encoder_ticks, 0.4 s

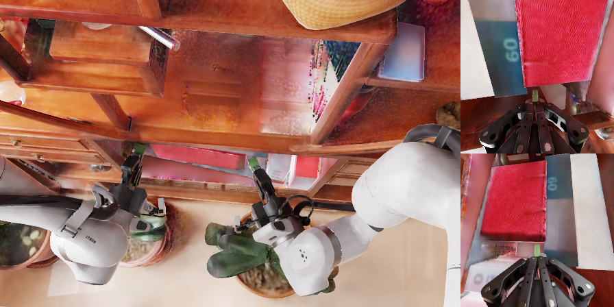R joints -8 94 16 -111 147 86 64, 451 -50 174, 88 47 -11, 10 6 99, 0. L joints 34 93 -13 -116 -139 84 -58, 462 243 171, 98 -17 -12, -12 3 -99, 0. Camera 164 -16 1291, 27 2 -96, 9 -100 0
1955,3114,2235,783,3719,3021,2778,0,2434,3110,1903,726,468,2999,1383,0

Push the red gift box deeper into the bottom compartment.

1952,3104,2244,816,3724,3066,2797,0,2406,3095,1884,761,431,3035,1352,0
